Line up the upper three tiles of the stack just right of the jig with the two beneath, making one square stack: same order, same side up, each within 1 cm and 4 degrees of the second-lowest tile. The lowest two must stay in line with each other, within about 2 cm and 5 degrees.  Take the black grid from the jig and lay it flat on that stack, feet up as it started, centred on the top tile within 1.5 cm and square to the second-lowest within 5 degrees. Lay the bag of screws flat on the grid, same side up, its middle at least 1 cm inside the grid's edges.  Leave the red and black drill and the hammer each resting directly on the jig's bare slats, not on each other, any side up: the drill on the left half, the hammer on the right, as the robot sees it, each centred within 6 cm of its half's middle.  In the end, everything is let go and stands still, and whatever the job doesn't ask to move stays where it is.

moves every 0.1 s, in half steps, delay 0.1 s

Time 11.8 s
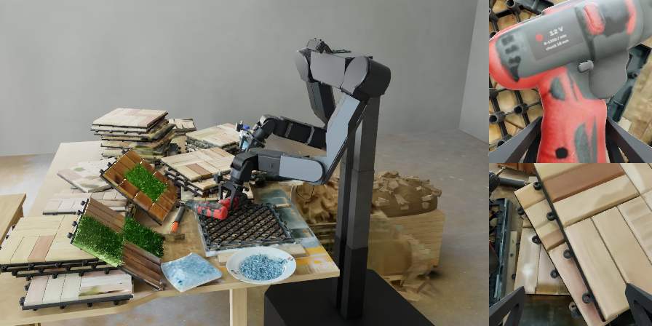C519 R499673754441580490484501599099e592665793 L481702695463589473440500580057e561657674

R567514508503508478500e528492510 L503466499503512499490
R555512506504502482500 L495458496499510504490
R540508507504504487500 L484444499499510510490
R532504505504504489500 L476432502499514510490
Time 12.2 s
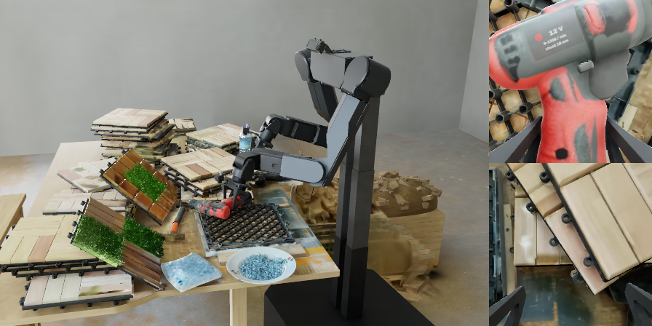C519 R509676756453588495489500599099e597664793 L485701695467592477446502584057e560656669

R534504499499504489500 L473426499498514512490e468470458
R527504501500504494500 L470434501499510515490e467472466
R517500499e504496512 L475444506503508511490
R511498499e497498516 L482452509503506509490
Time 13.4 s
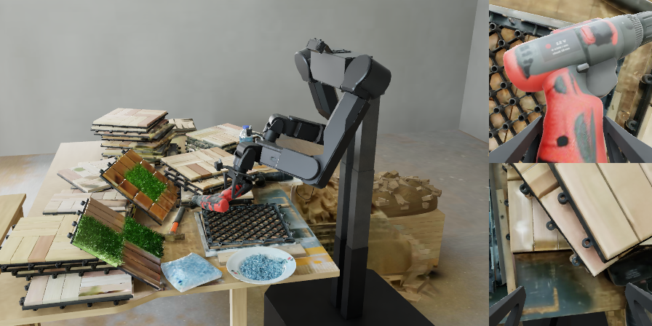C519 R515677756458591496492500600099e599663793 L485690695464591481458502591057e555650658

L477464501501500511490
L478466501501500509490
L477464501501500511490
L479468499501500511490
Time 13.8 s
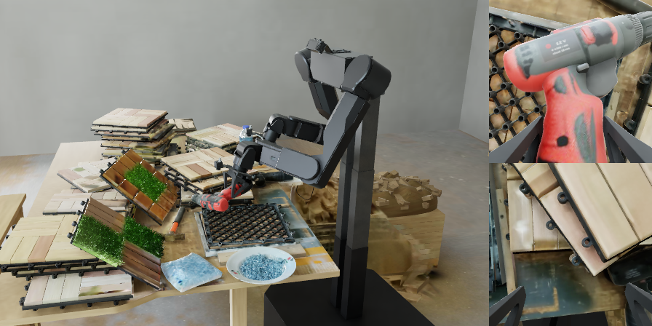C519 R515677756458591496492500600099e599663793 L484688695463591482459501591057e554650657

L487482500502500507490
L498496499
hold
hold
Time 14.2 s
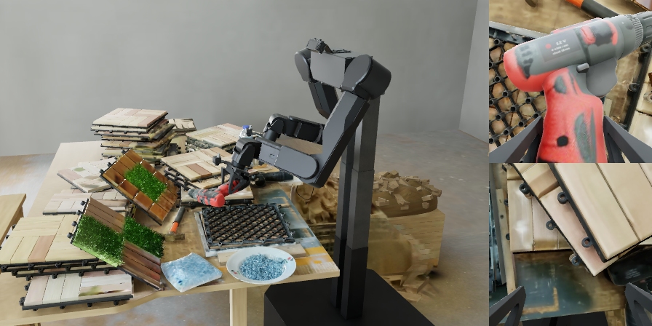C519 R515677756458591496492500600099e599663793 L482685695459589482459499591057e553648657

hold
R509520505 L493492483490506499490
R520540511 L484484465480514497490
R523570508500500494500 L469470443468520502490
R514586503501500492500 L461460434463518504490
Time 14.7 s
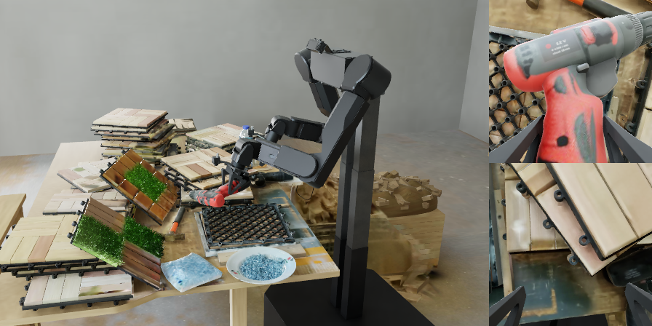C519 R516680757455589496492501600099e602662795 L481684692460589479465507594057e551645653

R504586499503500492500 L463464435463518502490e458434450
R507584504503500492500e495496521 L468472439464520501490e461434453
R509572505501502492500e490498524 L470472433462520500490
R509560505504498493500 L467470430461518502490
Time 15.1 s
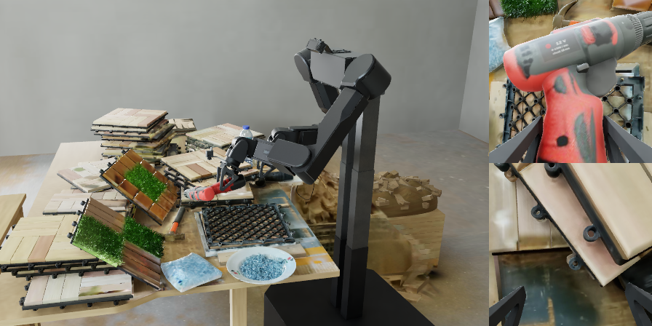C519 R516693757456590496494501600099e604661797 L475678682455583466480528594057e545635644

R506540487500498494500 L467470430464518501490
R502526482500498494500 L465468429463516502490
R496516475 L464466425463516502490e480438464
R491512472 L465466423461516502490e480434464
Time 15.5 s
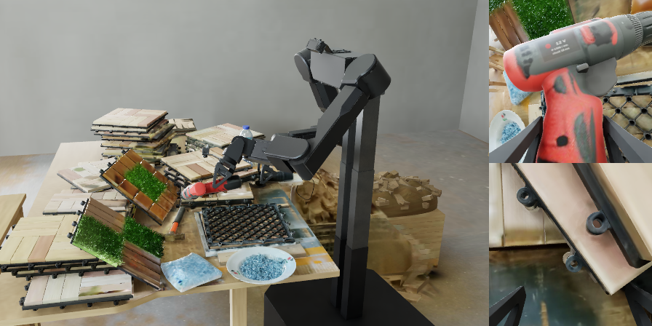C519 R517698757458591498492499600099e603661799 L470672672449574456495548587057e542626637

R483506469e468514489 L463466420462516500490
R479504468e463514492 L463466420463514502490
R479504470 L466466419463512502490
R478508471 L463464416463514504490
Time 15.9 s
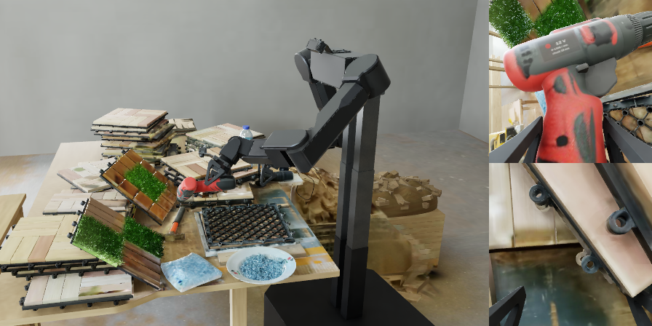C519 R517699754459591498494500600100e600662798 L465667662442564450509567574057e540616631

R475506466 L455476421465512505490
R475504462 L451492425469508504490
R474502458e459516484 L455516445480500502490
R470502450495496503500e453516484 L461528459489492503490
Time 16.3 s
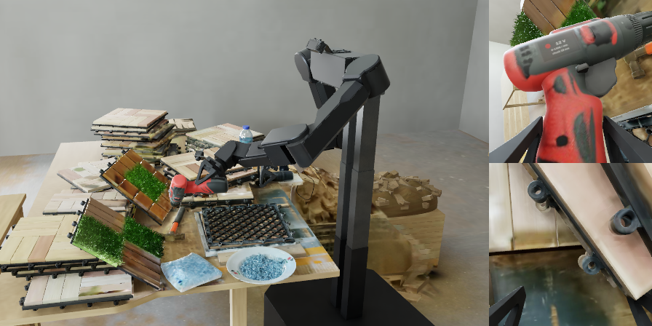C519 R516700753460591500495498600100e599663797 L458666653434554447517579559057e539611629

R471502448497492503500 L465534473493492502490
R474500459497496503500 L472538495498494499490
R500500500500500500500 L500500500500500500490
R500500500500500500500 L500500500500500500490
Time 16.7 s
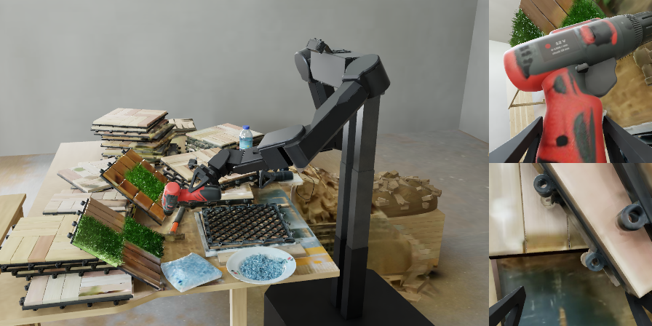C519 R516700750460592499494498600100e596664796 L453671650435552445517581557057e537613632

L492494497
R497500497 L490496486
L493496477497494501490
R497500497 L495496477497494501490
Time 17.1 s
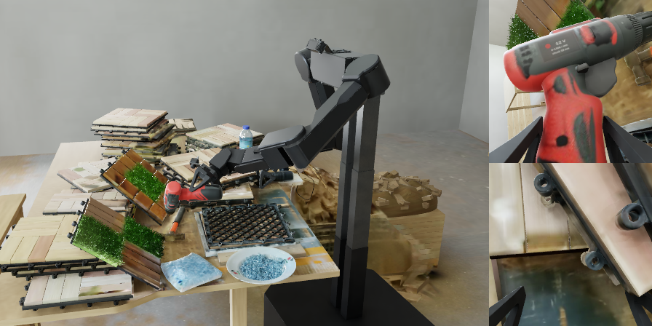C519 R516700750460591499494498600100e596664796 L454671653434553447518580557057e538613632

L493496477497494503490
R497500497 L494496481497494503490
L496496488
L497496497
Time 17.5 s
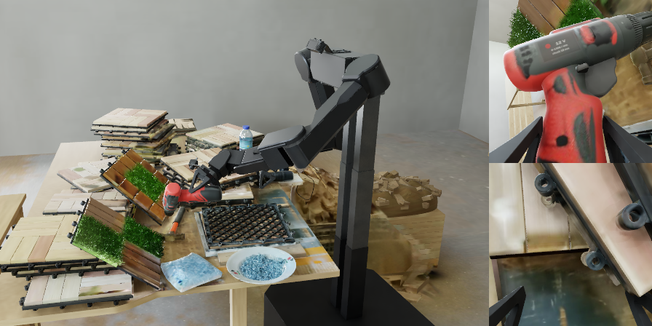C519 R516700750460591499494498600100e596664796 L454671650435552445517581557057e538613632

L496494501
L496494501
R489502496 L496494501
R480504496497498501500 L497496501
R475502492 L497496501
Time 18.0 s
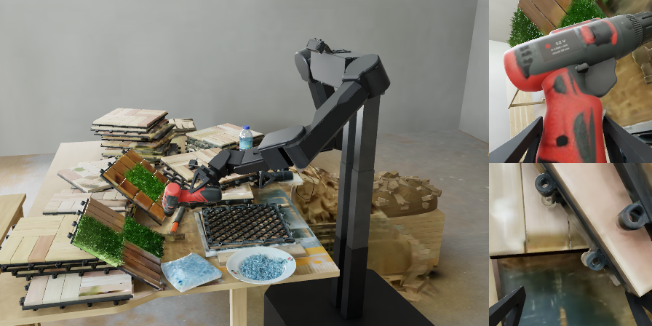C519 R516700750460592499494499600100e596664796 L454671650435552445516581556057e538613632

R470502490497498503500 L497498501
R467502487e461508502 L497496501
R463500483e458510501
R500500500500500500500 L497498503
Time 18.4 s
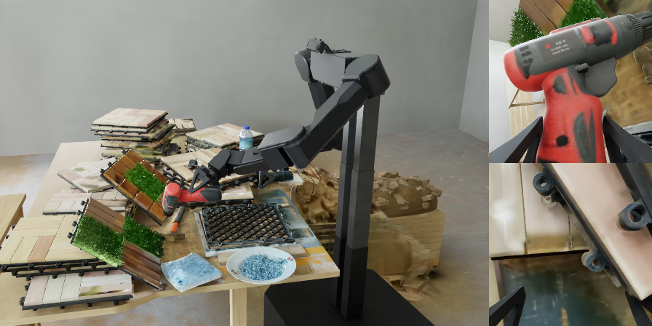C519 R515701749461592497495501600100e596664796 L453671650435552444516581556057e538613632

R500500500 L497498503
R506498508
R504498508
R504498508e513496500
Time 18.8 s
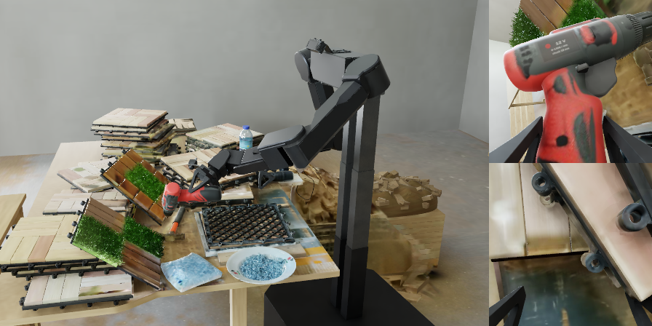C519 R515701750461592497495501600100e594664797 L453671650435551445516581556057e537613632

R505500504e512498496
R505500504
R506500502
R506500502
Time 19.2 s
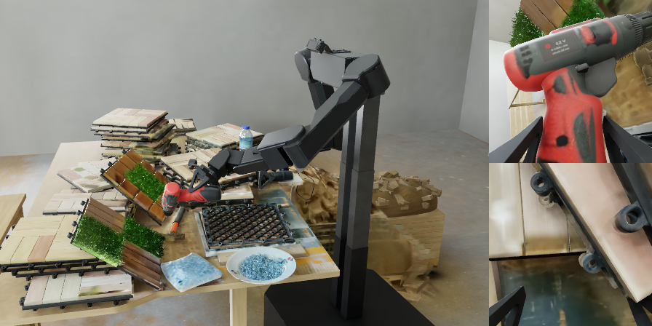C519 R515701750461592497493500600100e595664798 L453670650434551445516581556057e537613632

R504500501
hold
hold
hold
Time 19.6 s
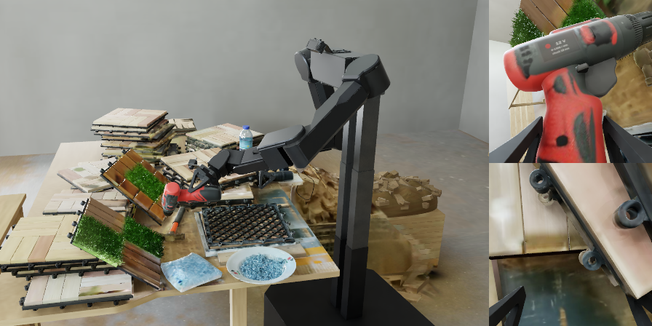C519 R516701750461592497494501600100e595664797 L453670650434551445516581556057e537613632

hold
R497500497499502502500
R492502491501502504500
R489502488
R488506485501498503500
R488506485e474506502
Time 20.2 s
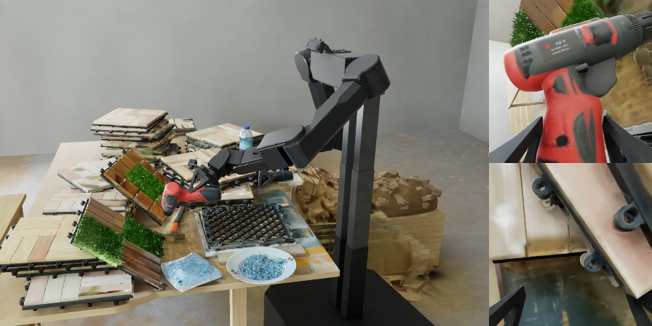C519 R515700749459591497496501600100e596664796 L453670650434551445516581556057e537613632

R487508483e470508501
R484506480
R480504483
R480504478
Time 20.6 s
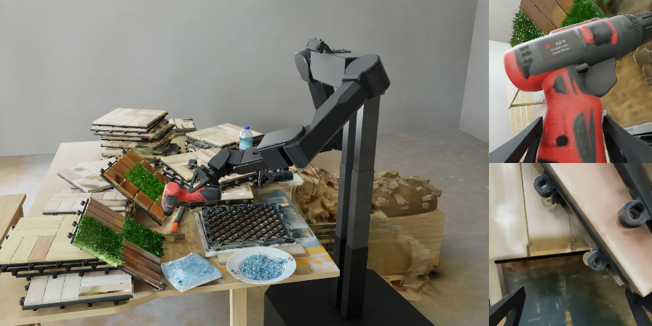C519 R515700749459591498497501600100e595664796 L453670650434551445516581556057e537613632

R478504478
R475504475e459510497
R474502470e457510496
R475502468501492503500
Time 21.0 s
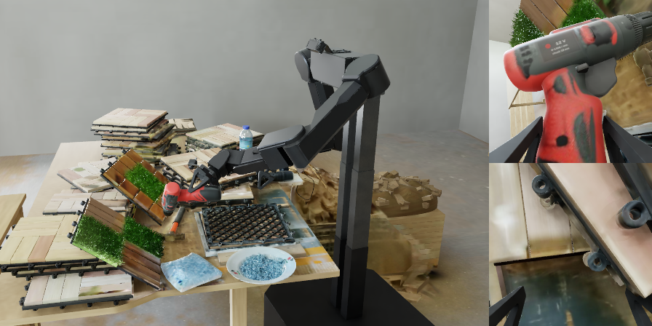C519 R515701748460591499499501600100e594664796 L453670650434551445516581556057e537613632

R473500472501494504500
R472500471501494504500
R473500468501494504500
R470500465499494504500
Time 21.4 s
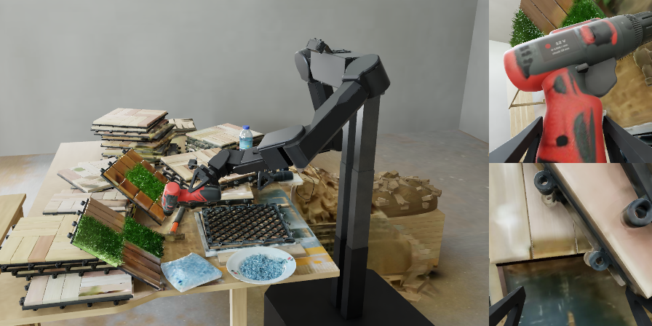C519 R515701747460592499498500600100e592665796 L453670650434551445516581556057e537613632

R470498465499492504500e456510492
R471496467499494504500e455510495
R470496469499492504500
R472494476501494504500
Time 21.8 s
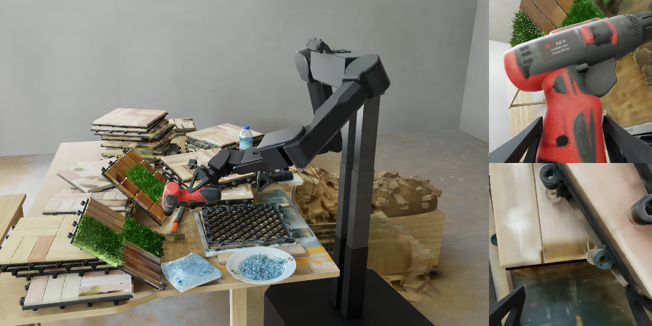C519 R514702744460592499498500600100e589666794 L453670650434551445516581556057e537613632

R472496476501494504500
R471496473500494506500
R471496473500494506500
R469494473501494504500
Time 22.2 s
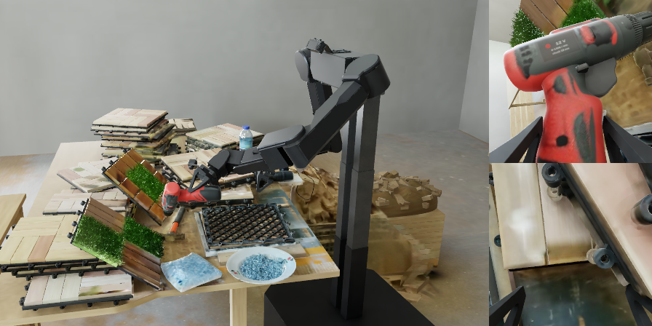C519 R513702743460592499497500600100e588666794 L453670650434551445516581556057e537613632

R468494470501494504500e457508490
R468494470500496506500e457508490
R469494473500494506500
R470492477500494506500
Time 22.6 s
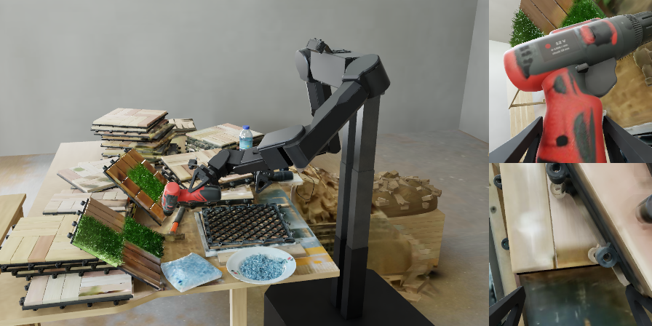C519 R512702741461592499498500600100e586666793 L453670650434551445516581556057e537613632

R470494477500494506500
R470494477500494506500
R471494480501494504500
R472494482501496504500
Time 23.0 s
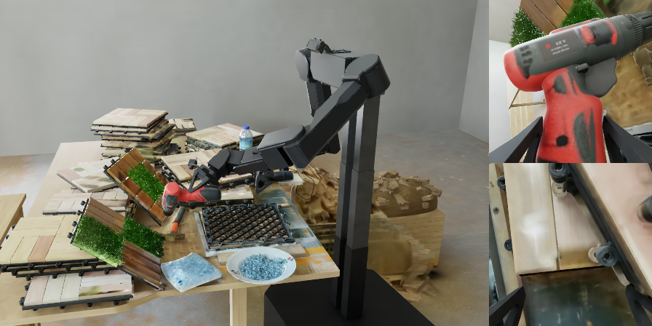C519 R512702740460592499497500600100e585667793 L453670650434551445516581556057e537613632

R472492482500496506500
R472494482500496506500
R472494482500496506500
R472494482500496506500
R472492482500496506500
R472492482500496506500
R472494482500496506500
R472494482500496506500
R472492482500496506500
R472492482500496506500
R494490487500494506500 L499518497
R513486494500492506500 L497536495
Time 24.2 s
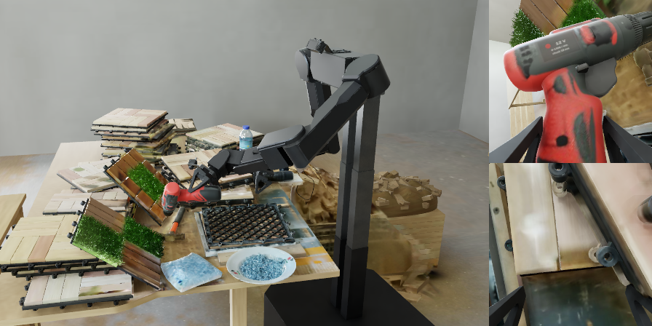C519 R512702740460592499497500600100e585667793 L453670650434551445516581556057e537614633

R526462498501492504500 L502556494501494498490
R531438502499494502500 L513572494500494494490
R515426505 L516568497500496494490
R503422505499494504500 L515554494502496494490
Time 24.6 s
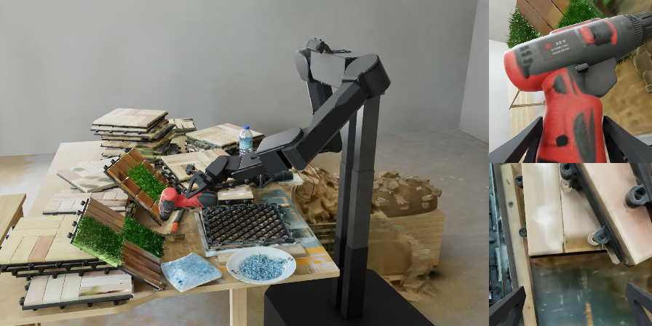C519 R516694740460591497494500600100e588666793 L451677649434550444514582556057e536617636

R494420504500494506500 L510544495501496496490
R489444503500496506500e503502484 L509532497
R474454514498486506500e488500511 L521526501
R465454535497480501500 L533522503
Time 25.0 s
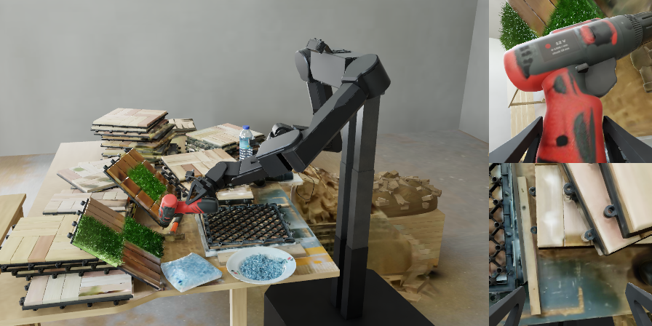C519 R517682741460591495489500599100e587666794 L451681648435550443513582556057e536619638

R464460537500484506500 L532520500
R445466545503480511500 L533522509
R449478540499468504500e445482576 L541520497
R444478553505480510500e451482570 L539522490
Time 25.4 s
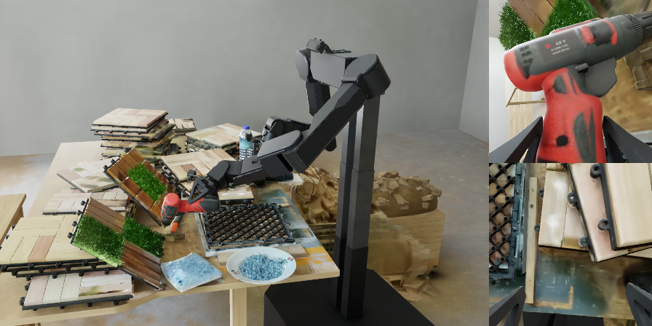C519 R514678746464592486472503596100e582664804 L453681650435550443513581557057e537620638

R444476553503482509500 L540524493
R449478540499468504500 L542522499
R444480555507480511500 L537522502
R442480554505480510500 L538524500
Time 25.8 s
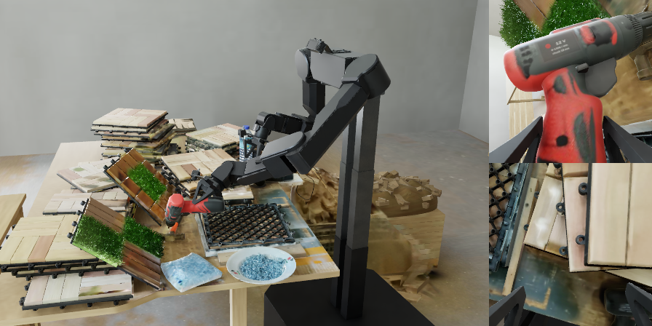C519 R506676756465591480455502589100e573658820 L456681649435550443513581557057e539620635

R450484542499470502500e427430598 L543522498
R445486557510482508500e425428593 L539522496
R440490564513480506500 L530504498500502494490
R451494545501470498500 L523486499500500494490
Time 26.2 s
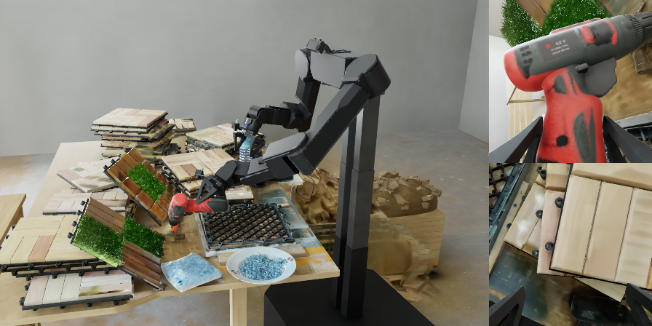C519 R500672763467590472439502579100e562646838 L459680649435550443512581557057e540620633

R444496559509482503500 L517482499
R439492564509488505500e449420559 L510460495
R451492547501476503500e451418551 L510438491500502500490
R447496562511478504500 L506434489
